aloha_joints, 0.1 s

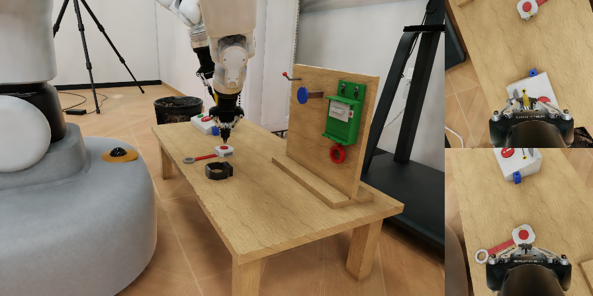R joints 26 61 -98 90 80 -26 -9, 484 -20 275, 14 40 -90, 94 -34 -1, 0. L joints -43 -53 107 -90 -28 21 39, 558 226 344, 25 -2 -97, -92 32 -24, 13. Camera 162 -740 559, 37 85 -36, 92 -40 0
[-0.753, -0.930, 1.874, -1.568, -0.488, 0.365, 0.684, 0.13, 0.446, 1.059, -1.707, 1.567, 1.392, -0.460, -0.159, 0.00]

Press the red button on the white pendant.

[-0.742, -0.936, 1.873, -1.559, -0.489, 0.363, 0.679, 0.00, 0.446, 1.059, -1.707, 1.567, 1.392, -0.460, -0.159, 0.00]
